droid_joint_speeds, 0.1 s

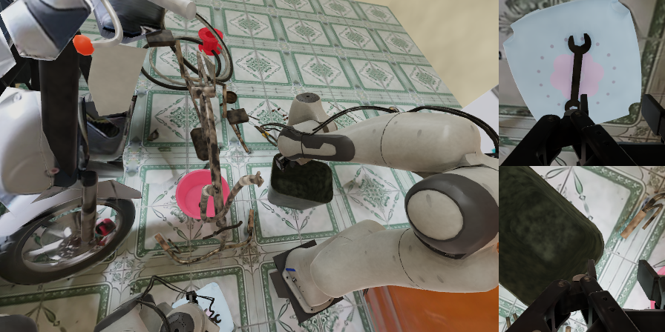R joints 12 -10 -19 -150 -13 129 -9, 370 -458 447, -19 -8 -98, -18 98 -5, 45. L joints -82 20 -9 -162 -13 188 20, 8 30 267, -1 -10 -100, 99 -15 0, 56. Camera 65 -4 1218, 40 -33 -86, -36 -91 19

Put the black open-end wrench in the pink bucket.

[0.00, 0.00, 0.00, 0.00, 0.00, 0.00, 0.00, 0.48, -0.24, 0.29, 0.06, 0.16, -0.04, 0.08, -0.03, 0.36]
